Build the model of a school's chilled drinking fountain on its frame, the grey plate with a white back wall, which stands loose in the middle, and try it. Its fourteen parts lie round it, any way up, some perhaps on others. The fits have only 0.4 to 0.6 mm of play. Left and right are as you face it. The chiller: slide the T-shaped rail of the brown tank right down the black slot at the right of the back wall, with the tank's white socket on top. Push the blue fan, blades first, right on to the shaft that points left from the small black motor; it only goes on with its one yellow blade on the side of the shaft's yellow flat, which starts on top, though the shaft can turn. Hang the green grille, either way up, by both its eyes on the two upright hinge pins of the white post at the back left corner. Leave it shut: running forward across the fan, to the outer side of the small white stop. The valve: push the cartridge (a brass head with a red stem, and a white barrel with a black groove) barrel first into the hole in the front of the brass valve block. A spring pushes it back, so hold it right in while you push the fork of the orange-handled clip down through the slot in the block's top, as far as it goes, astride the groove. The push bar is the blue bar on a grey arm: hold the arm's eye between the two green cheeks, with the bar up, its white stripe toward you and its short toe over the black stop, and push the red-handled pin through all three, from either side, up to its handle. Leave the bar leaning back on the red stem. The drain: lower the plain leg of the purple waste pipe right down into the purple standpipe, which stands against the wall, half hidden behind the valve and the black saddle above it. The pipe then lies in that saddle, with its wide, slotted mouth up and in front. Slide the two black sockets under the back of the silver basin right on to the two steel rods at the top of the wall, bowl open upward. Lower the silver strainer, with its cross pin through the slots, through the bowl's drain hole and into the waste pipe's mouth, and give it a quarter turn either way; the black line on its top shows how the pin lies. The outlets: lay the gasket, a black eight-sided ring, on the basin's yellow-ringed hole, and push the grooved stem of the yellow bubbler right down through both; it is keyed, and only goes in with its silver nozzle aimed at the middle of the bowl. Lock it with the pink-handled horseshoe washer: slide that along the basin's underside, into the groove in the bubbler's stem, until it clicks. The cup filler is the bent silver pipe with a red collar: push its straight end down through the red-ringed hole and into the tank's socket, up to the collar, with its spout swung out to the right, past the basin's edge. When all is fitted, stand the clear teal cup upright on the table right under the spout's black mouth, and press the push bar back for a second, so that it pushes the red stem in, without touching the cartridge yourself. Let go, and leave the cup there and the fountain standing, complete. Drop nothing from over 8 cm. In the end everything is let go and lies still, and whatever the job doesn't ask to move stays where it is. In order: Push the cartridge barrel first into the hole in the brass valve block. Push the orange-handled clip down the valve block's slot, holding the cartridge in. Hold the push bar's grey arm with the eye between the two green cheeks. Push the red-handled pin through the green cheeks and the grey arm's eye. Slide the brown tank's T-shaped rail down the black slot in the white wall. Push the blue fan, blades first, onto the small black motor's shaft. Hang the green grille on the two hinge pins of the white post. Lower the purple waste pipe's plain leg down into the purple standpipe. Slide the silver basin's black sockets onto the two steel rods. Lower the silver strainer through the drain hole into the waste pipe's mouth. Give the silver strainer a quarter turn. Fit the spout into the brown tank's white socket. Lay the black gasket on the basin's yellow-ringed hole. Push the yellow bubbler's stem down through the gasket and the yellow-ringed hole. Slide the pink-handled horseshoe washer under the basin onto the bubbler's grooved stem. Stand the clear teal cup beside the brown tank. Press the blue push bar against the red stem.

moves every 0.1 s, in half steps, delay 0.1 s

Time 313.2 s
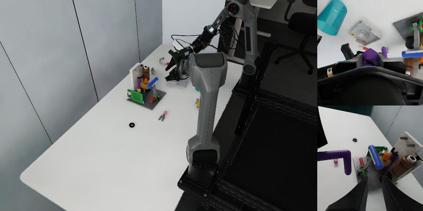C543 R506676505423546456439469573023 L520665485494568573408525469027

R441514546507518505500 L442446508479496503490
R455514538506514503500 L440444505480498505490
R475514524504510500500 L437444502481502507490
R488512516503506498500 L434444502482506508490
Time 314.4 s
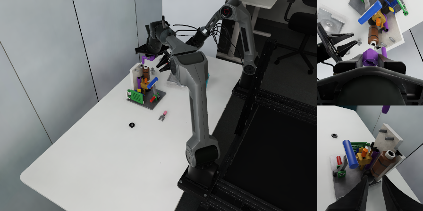C543 R496678512418545466448464578023 L487647492485584553404500473027

L477544525492504498490
L487548521494502497490
L495538515
L502526511498500497490
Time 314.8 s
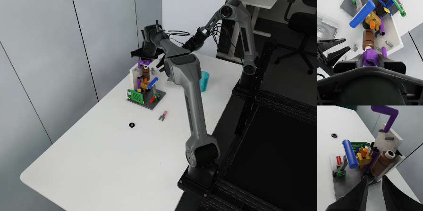C543 R496678513418545466448464578023 L482656495486587548403498475027

L502514511
L502510511
L501508509
L501510506503500498490
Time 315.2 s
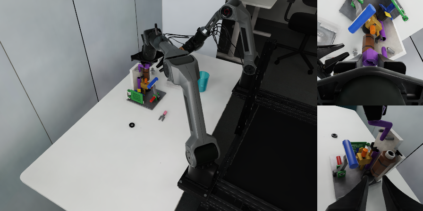C543 R496678512418545466448464578023 L482661496486588546403498475027

L502518503
L500524504
L498528504
L495528503
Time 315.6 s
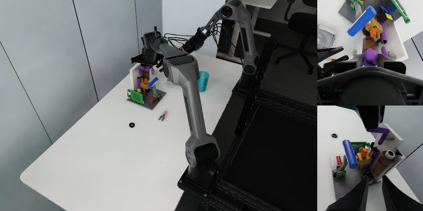C543 R496678512418545466448464578023 L482665496487588546403498475027

L497522502
L497516502
L498504504
L500498504
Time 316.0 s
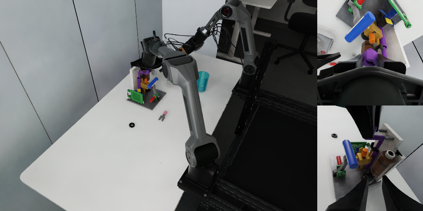C543 R496678512418545466448464578023 L481669496487588546403498475027

L500494504
L502494503
L502494503
L502494503
L502494503
L499494503
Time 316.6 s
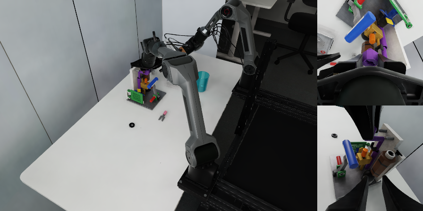C543 R496678512418545466448464578023 L481670496487588547403499475027

L499494503
L498496501
L498496501
L501496502
L501496502
L501496502
L501496502
L501496502
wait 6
L497500502
L495500503
